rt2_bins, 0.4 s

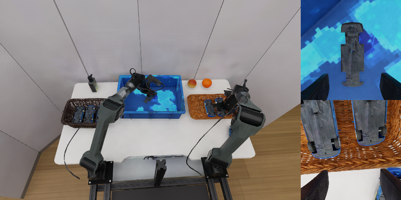R 289 -434 117, -1 2 -100, -11 -99 -2, 63. L 479 26 88, 23 -22 -95, -69 -72 1, 61. Camera -192 35 1018, 55 -2 -84, -4 -100 0

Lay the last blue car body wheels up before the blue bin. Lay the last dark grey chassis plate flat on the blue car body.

0 65 92 115 125 116 103 80 128 128 128 128 128 128 96
